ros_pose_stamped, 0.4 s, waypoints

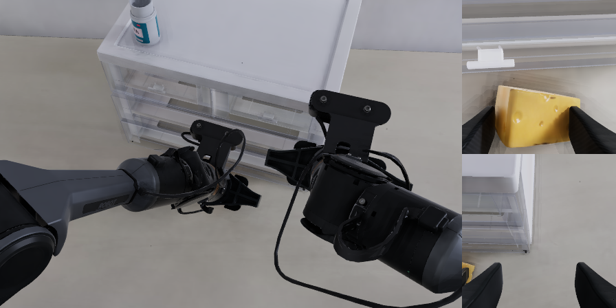R 314 -125 202, 62 -15 -77, -24 -97 0, 55. L 374 31 21, 44 -15 -89, -32 -95 0, 55. Camera 8 -7 706, 53 3 -85, 5 -100 0
right_pose: {position: {x: 0.3143, y: -0.1247, z: 0.2016}, orientation: {x: 0.934, y: -0.115, z: 0.335, w: 0.041}}
right_gripper: {position: 0.0554}
left_pose: {position: {x: 0.3739, y: 0.0315, z: 0.0214}, orientation: {x: 0.958, y: -0.159, z: 0.235, w: 0.039}}
left_gripper: {position: 0.0551}

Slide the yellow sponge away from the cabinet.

right_gripper: {position: 0.0555}
left_pose: {position: {x: 0.3774, y: 0.1329, z: 0.0218}, orientation: {x: 0.969, y: 0.069, z: 0.236, w: -0.015}}
left_gripper: {position: 0.0543}
